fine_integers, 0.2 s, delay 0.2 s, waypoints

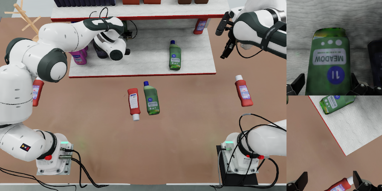R 431 -402 311, 0 -1 -100, 87 -49 0, 89. L 744 163 113, 88 2 -48, -2 100 1, 88. Camera -94 15 1044, 36 0 -93, 0 -100 0
43097,-40210,31084,27113,15786,-49,8851,74351,16305,11340,-202,20668,220,8812

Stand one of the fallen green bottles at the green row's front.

43025,-40278,31073,27196,15803,-25,8833,69356,17329,13340,926,20951,88,8860
